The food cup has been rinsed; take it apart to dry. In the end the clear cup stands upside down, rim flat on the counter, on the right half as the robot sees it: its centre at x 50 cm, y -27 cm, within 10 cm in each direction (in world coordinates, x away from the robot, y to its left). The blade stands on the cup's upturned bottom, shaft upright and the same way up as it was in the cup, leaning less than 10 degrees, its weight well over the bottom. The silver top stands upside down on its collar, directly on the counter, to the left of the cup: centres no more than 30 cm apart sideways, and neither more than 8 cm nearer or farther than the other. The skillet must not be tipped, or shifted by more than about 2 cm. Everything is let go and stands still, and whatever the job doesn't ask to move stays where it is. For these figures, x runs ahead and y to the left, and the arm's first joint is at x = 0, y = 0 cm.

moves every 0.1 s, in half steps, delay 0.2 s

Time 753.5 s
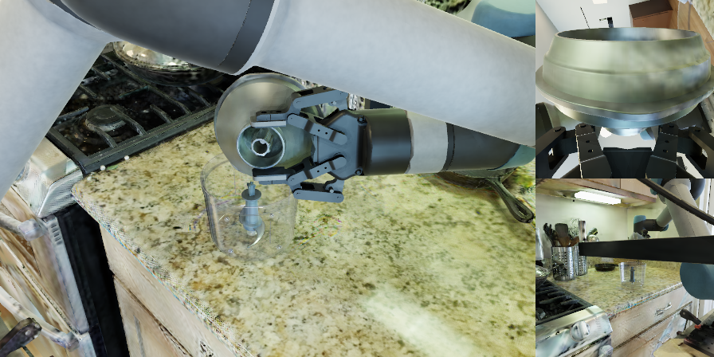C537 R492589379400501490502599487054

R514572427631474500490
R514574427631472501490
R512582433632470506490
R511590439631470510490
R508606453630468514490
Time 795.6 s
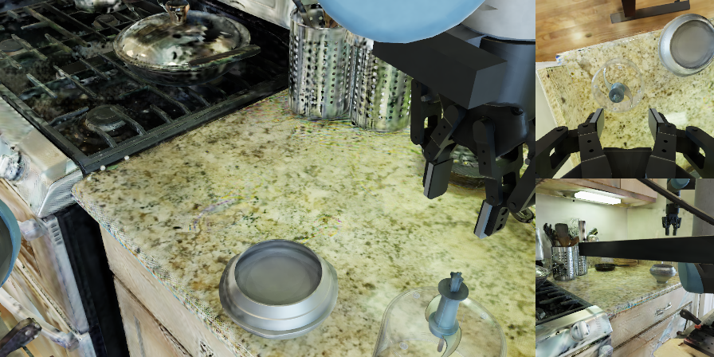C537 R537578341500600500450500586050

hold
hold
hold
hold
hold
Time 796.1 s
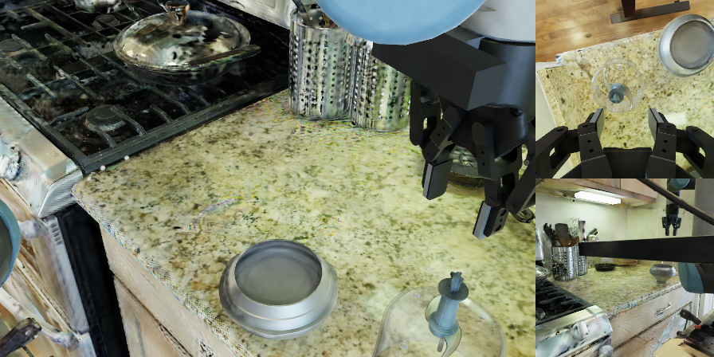C537 R537578341500600500450500586050

hold
hold
hold
hold
hold
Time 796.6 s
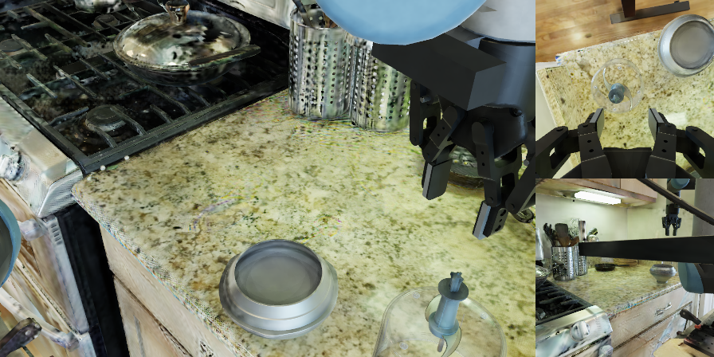C537 R536578341500600500450500586050

done
